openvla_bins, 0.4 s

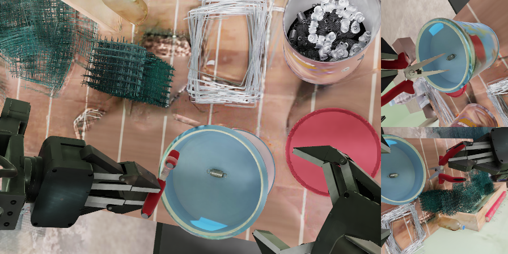R 96 72 366, -54 -32 78, 41 -91 -8, 91. L -58 76 402, 82 18 54, 43 -83 -36, 14. Camera 703, -29 -4 -96

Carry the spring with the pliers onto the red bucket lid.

123 130 129 127 126 118 217 145 131 127 113 126 114 0
